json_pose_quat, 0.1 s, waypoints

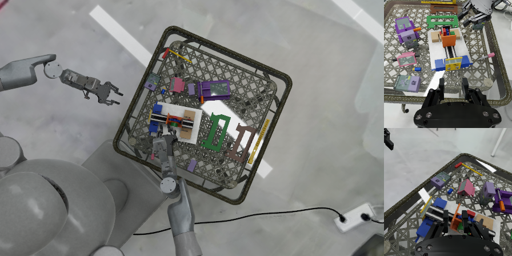R 431 -19 159, 56 73 -39, 82 -56 12, 22. L 380 197 186, 37 -79 -49, -91 -42 0, 30. Camera 414 -191 1491, 7 7 -99, 71 -70 0
{"right": {"position": [0.431, -0.019, 0.159], "rotation": [0.212, -0.721, -0.417, -0.512], "gripper": 0.022}, "left": {"position": [0.380, 0.197, 0.186], "rotation": [0.271, 0.726, -0.465, 0.428], "gripper": 0.030}}

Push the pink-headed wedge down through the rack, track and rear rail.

{"right": {"position": [0.429, -0.024, 0.154], "rotation": [0.221, -0.692, -0.440, -0.528], "gripper": 0.021}, "left": {"rotation": [0.270, 0.726, -0.466, 0.428]}}
